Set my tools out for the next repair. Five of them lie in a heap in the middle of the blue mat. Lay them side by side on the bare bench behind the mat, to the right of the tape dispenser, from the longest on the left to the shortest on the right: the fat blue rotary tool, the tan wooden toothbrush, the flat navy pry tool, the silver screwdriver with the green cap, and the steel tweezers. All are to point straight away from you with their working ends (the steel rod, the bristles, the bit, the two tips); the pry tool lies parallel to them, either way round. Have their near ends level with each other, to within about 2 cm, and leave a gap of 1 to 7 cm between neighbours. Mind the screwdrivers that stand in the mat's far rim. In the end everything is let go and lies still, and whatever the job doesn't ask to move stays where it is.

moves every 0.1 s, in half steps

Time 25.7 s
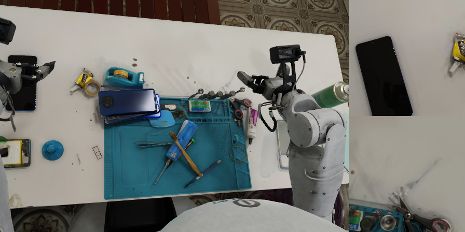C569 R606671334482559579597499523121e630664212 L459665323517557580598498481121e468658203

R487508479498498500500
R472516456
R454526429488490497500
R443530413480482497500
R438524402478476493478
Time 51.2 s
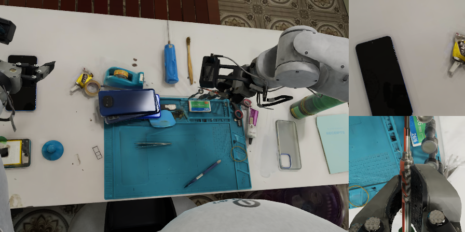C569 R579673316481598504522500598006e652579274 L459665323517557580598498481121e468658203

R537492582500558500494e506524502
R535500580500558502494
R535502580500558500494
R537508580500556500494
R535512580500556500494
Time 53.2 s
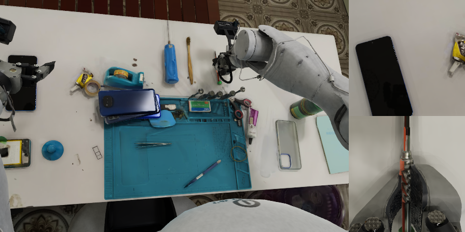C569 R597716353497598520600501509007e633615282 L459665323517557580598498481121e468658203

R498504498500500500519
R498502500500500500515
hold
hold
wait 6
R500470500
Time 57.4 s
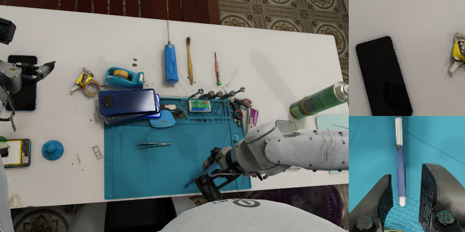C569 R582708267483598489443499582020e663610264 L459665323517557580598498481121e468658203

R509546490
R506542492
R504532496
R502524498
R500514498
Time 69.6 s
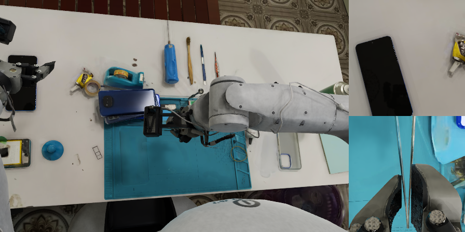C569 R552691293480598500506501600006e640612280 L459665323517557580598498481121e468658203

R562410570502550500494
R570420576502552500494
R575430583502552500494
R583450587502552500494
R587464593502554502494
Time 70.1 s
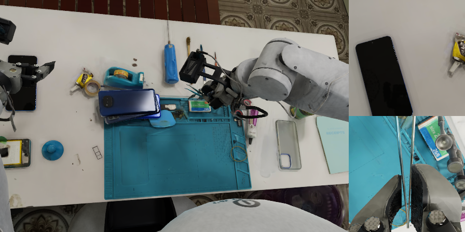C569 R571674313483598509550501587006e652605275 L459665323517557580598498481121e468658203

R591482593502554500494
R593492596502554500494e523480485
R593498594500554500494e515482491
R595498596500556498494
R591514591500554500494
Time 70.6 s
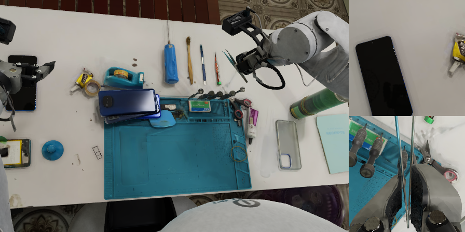C569 R594673336489598517585500553006e657602272 L459665323517557580598498481121e468658203

R589526589500554500494
R574564572500554500494
R557592557500554500494
R531618526496542500494
R514624509498532500494
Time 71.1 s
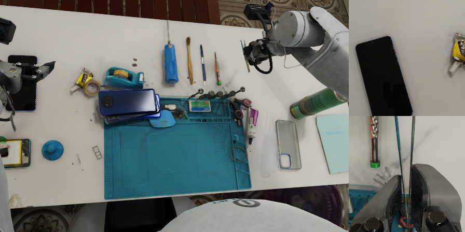C569 R609691351497598521599500512006e652610274 L459665323517557580598498481121e468658203

R500616496498516500494
R500606494498506500494
R498584496
R498570494
R498550496
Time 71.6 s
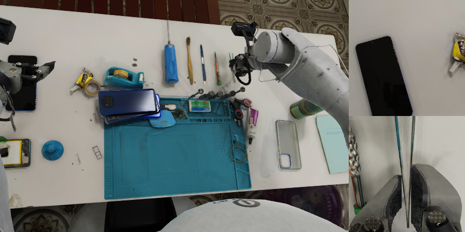C569 R609712351498598521600501507006e645620274 L459665323517557580598498481121e468658203

R498538496e484528495
R498522498e490522495
R496514494
R498506496498500500519
R498504498498500500519
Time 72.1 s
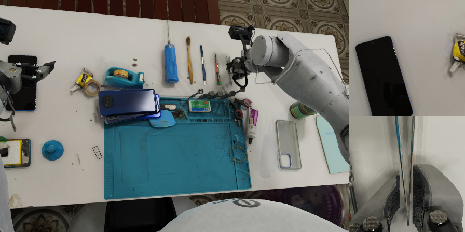C569 R609716351498598520600501507015e644623274 L459665323517557580598498481121e468658203

R498502500500500500515
hold
hold
hold
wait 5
R500472500
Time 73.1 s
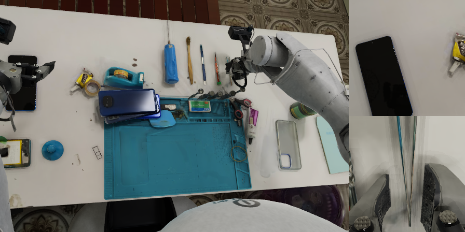C569 R609716350498598520600501507024e644623274 L459665323517557580598498481121e468658203

R500442500
R496404506506500500510
R490386505512500501510
R472388506526498502530
R458398506538498502525
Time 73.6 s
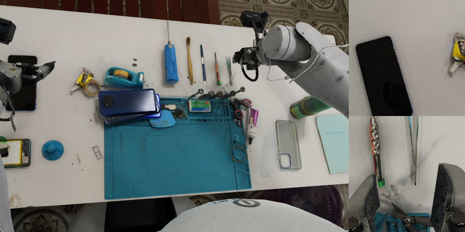C569 R606693351499595532600500505048e653616271 L459665323517557580598498481121e468658203

R436414500540496504539e530508474
R424422500540496504527e513520483
R414436493538496504539
R414442493538496504526
R424452494526498504531
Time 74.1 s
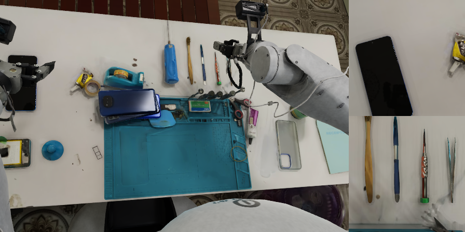C569 R589674352497577563600499507105e655620268 L459665323517557580598498481121e468658203

R432460492514498503518
R458484492504500504511
R480500493
R498504498
hold
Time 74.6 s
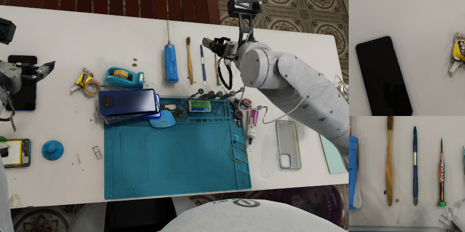C569 R582671352496575566600500507119e650629267 L459665323517557580598498481121e468658203

hold
hold
hold
hold
hold
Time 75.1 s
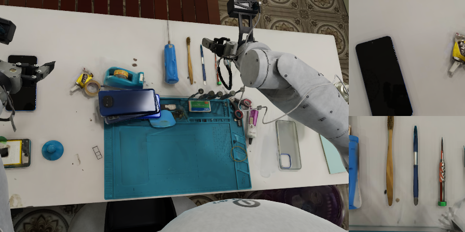C569 R582671351496575566600500507119e650629267 L459665323517557580598498481121e468658203

hold
hold
hold
hold
hold
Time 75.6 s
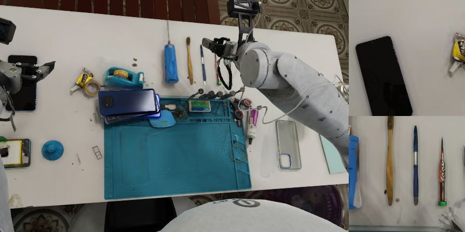C569 R582671351496575566600500507119e650629267 L459665323517557580598498481121e468658203

done
